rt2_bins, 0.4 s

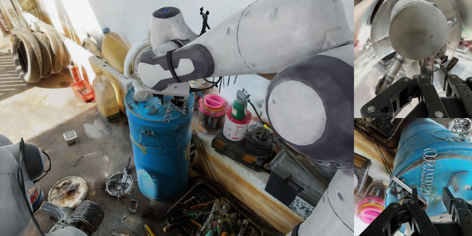R 573 -4 612, 21 -4 -98, 15 99 -1, 40. L 538 732 97, 13 26 -96, -64 76 12, 22. Camera -110 5 1150, 74 -4 -67, -3 -100 2

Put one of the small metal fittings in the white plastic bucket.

0 128 128 128 128 128 128 139 128 128 128 128 128 127 148
